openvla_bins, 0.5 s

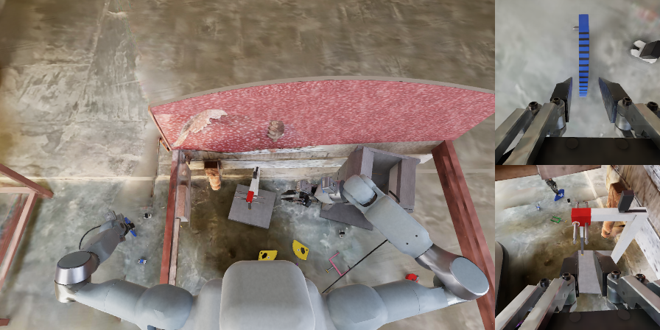R 140 123 1130, -75 15 64, 17 -90 40, 18. L -599 327 1485, -13 18 97, 87 -46 20, 31. Camera 1549, 0 -40 -91

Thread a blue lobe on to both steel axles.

128 128 128 128 128 128 48 126 130 138 128 128 128 80
